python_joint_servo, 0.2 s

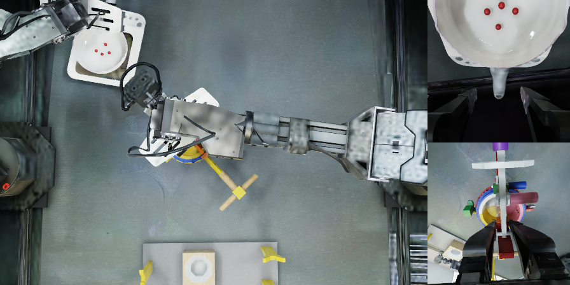R joints -8 37 -42 0 93 39, 57 56 144, 0 0 -100, 69 -72 0, 18. L joints 46 -4 32 28 38 -53, 320 242 107, 49 -9 -87, 18 98 0, 51. Camera 0 7 849, 7 0 -100, 0 -100 0
right.servo_j([-0.135, 0.651, -0.733, 0.003, 1.629, 0.686])
right.gripper.move(0.018)
left.servo_j([0.806, -0.064, 0.561, 0.481, 0.663, -0.929])
left.gripper.move(0.051)

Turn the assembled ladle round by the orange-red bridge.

right.servo_j([-0.122, 0.705, -0.803, 0.001, 1.653, 0.411])
right.gripper.move(0.004)
left.gripper.move(0.050)
